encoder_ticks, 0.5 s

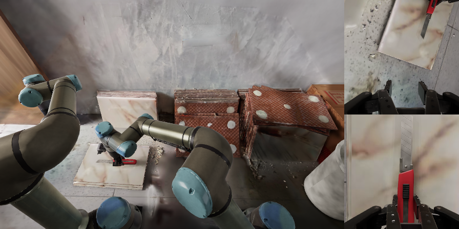R joints 147 -48 72 -113 -90 148, 286 385 61, 0 0 -100, 100 0 0, 29. L joints 120 -75 87 -85 -87 -78, 371 691 218, -28 -9 -96, -91 -29 29, 50. Camera -128 58 930, 67 4 -74, 4 -100 -3
3723,1497,2862,761,1025,3732,29,3409,1190,3035,1078,1061,1159,50

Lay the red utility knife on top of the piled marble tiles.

3727,1531,2845,743,1025,3730,50,3409,1190,3035,1078,1061,1159,49
